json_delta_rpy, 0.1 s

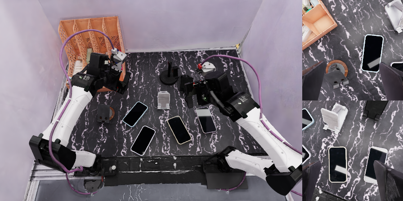R 245 -163 260, 72 30 -62, 34 -94 -5, 89. L 329 177 250, 63 -33 -70, -50 -87 -4, 89. Camera -183 17 957, 50 1 -86, -2 -100 -3

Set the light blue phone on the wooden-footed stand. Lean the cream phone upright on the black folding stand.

{"right": {"position": {"x": -12.9, "y": 6.4, "z": -20.2}, "rotation": {"roll": -2.2, "pitch": 4.9, "yaw": 0.4}}, "left": {"position": {"x": -9.9, "y": -5.0, "z": -19.3}, "rotation": {"roll": 2.7, "pitch": 5.3, "yaw": -0.6}}}
